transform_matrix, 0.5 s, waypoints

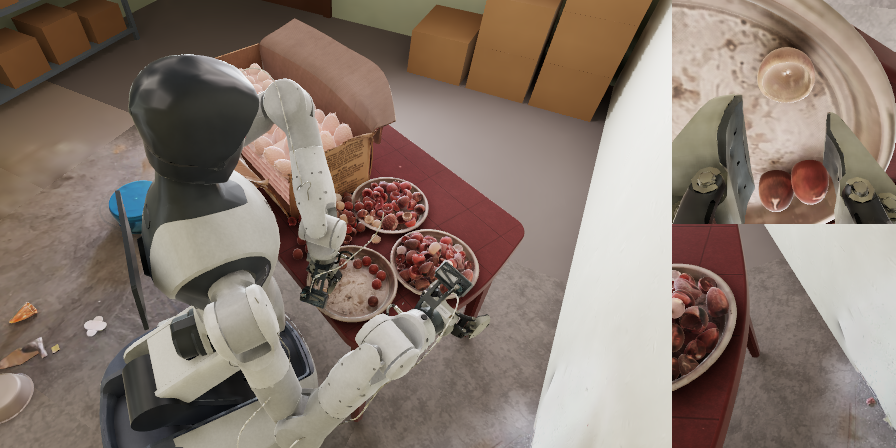R 458 -344 288, 93 25 -27, 26 -97 -3, 126. L 243 -48 56, -1 1 -100, -73 68 1, 34. Camera 3 -717 1123, 25 61 -75, 93 -38 0
right matrix: 0.270 0.258 0.928 0.458 0.046 -0.966 0.255 -0.344 0.962 -0.026 -0.273 0.288; gripper: 0.126
left matrix: -0.680 -0.733 -0.005 0.243 -0.733 0.680 0.007 -0.048 -0.001 0.008 -1.000 0.056; gripper: 0.034

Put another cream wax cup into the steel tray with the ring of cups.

left matrix: -0.749 -0.662 -0.002 0.355 -0.662 0.749 0.022 0.010 -0.013 0.018 -1.000 0.091
